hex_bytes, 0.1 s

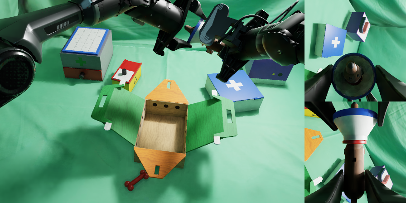R 184 330 528, -14 60 79, 51 -64 57, 30. L 108 311 575, 73 53 42, 44 -84 30, 64. Camera 575, 2 69 72, 100 -4 0

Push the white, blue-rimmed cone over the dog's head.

7FD7FD803800800800FFF7FA8027FC800800800C4A
